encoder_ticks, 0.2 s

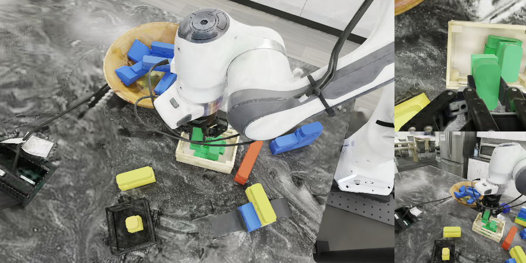R joints 13 -7 5 -134 1 128 -81, 468 157 115, 2 1 -100, -99 -13 -2, 30. Camera 385 428 697, 13 -43 -89, -95 -31 1
2198,1971,2108,527,2063,3505,1129,30

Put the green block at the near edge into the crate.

2190,2003,2108,501,2054,3546,1172,0
